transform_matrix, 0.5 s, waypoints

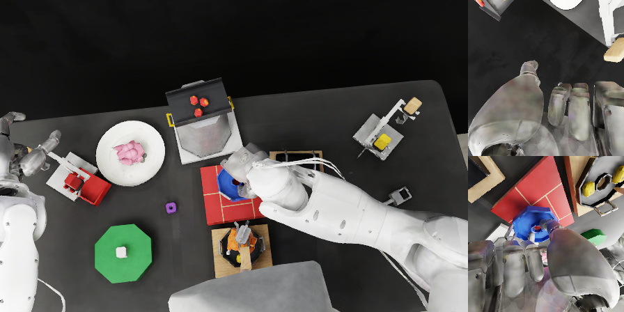R 453 -29 70, -1 4 -100, -98 -22 0, 24, tips -40 -79 197, -39 -110 196, -19 -77 100, 0 -79 94, 19 -84 81. L 580 369 233, 64 -46 -62, 57 82 -2, 74, tips -54 58 200, -53 144 200, -17 76 101, 2 78 95, 21 81 85. Camera 181 25 1073, 32 -5 -95, -16 -99 0
right matrix: 0.217 -0.976 -0.008 0.453 -0.975 -0.217 0.039 -0.029 -0.040 -0.001 -0.999 0.070; gripper: 0.024; thumb: -0.040 -0.079 0.197; index: -0.039 -0.110 0.196; middle: -0.019 -0.077 0.100; ring: 0.000 -0.079 0.094; little: 0.019 -0.084 0.081
left matrix: -0.518 0.571 0.637 0.580 0.338 0.821 -0.460 0.369 -0.786 -0.023 -0.618 0.233; gripper: 0.074; thumb: -0.054 0.058 0.200; index: -0.053 0.144 0.200; middle: -0.017 0.076 0.101; ring: 0.002 0.078 0.095; little: 0.021 0.081 0.085

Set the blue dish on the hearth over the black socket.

right matrix: 0.244 -0.970 -0.017 0.440 -0.969 -0.245 0.038 -0.022 -0.041 0.007 -0.999 0.067; gripper: 0.011
left matrix: -0.519 0.570 0.637 0.581 0.338 0.821 -0.460 0.369 -0.785 -0.023 -0.619 0.234; gripper: 0.077; thumb: -0.054 0.059 0.200
